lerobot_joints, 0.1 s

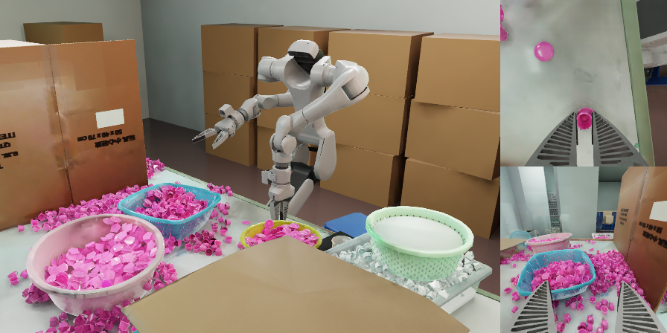R joints -142 5 8 -167 4 -23 6, 365 -262 260, 95 -1 -32, -1 -100 -1, 119. L joints -33 46 135 -123 -45 49 -26, 379 185 26, 0 -2 -100, -99 14 0, 26. Camera 1677 1212 867, -69 -63 -34, -67 74 0
{"right_j1.pos": -142.5, "right_j2.pos": 5.3, "right_j3.pos": 8.0, "right_j4.pos": -166.9, "right_j5.pos": 4.5, "right_j6.pos": -23.3, "right_j7.pos": 6.5, "right_grip.pos": 99, "left_j1.pos": -33.1, "left_j2.pos": 45.7, "left_j3.pos": 135.5, "left_j4.pos": -122.9, "left_j5.pos": -44.6, "left_j6.pos": 49.1, "left_j7.pos": -26.1, "left_grip.pos": 21}

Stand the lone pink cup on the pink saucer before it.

{"right_j1.pos": -142.5, "right_j2.pos": 5.3, "right_j3.pos": 8.0, "right_j4.pos": -166.9, "right_j5.pos": 4.5, "right_j6.pos": -23.3, "right_j7.pos": 6.5, "right_grip.pos": 99, "left_j1.pos": -32.9, "left_j2.pos": 45.6, "left_j3.pos": 135.4, "left_j4.pos": -122.9, "left_j5.pos": -44.6, "left_j6.pos": 49.4, "left_j7.pos": -26.2, "left_grip.pos": 17}
